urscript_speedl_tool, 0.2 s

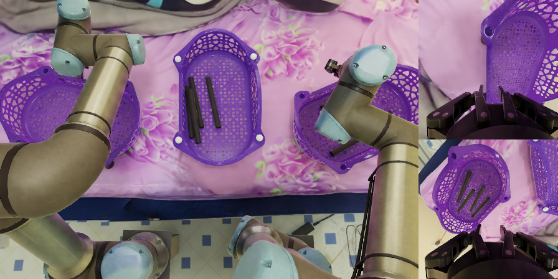R 380 768 392, 27 89 38, -87 5 49, 51. L -446 900 490, -33 94 -6, -20 -13 -97, 40. Camera 1039, -1 96 26, 100 2 0

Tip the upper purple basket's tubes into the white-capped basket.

speedl(in_tool([-0.041, 0.026, 0.272, 0.47, -0.02, 0.66]), a=5) # right
rq_move(139) # right
speedl(in_tool([-0.007, -0.001, -0.025, 0.00, 0.00, 0.00]), a=5) # left
rq_move(140) # left
